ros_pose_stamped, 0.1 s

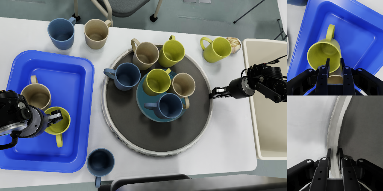R 352 -299 37, -2 24 -97, -5 97 24, 17. L 213 325 141, 5 -8 -100, -37 93 -9, 25. Camera 149 207 874, 21 -24 -95, 0 -97 24
right_pose: {position: {x: 0.3517, y: -0.2986, z: 0.0371}, orientation: {x: 0.027, y: -0.992, z: -0.122, w: 0.004}}
right_gripper: {position: 0.0166}
left_pose: {position: {x: 0.2125, y: 0.3254, z: 0.1409}, orientation: {x: -0.188, y: 0.981, z: -0.044, w: 0.015}}
left_gripper: {position: 0.0249}

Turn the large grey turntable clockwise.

right_pose: {position: {x: 0.3523, y: -0.3000, z: 0.0374}, orientation: {x: 0.026, y: -0.992, z: -0.121, w: 0.004}}
right_gripper: {position: 0.0115}
left_pose: {position: {x: 0.2071, y: 0.3330, z: 0.1358}, orientation: {x: -0.266, y: 0.963, z: -0.032, w: 0.007}}
left_gripper: {position: 0.0259}
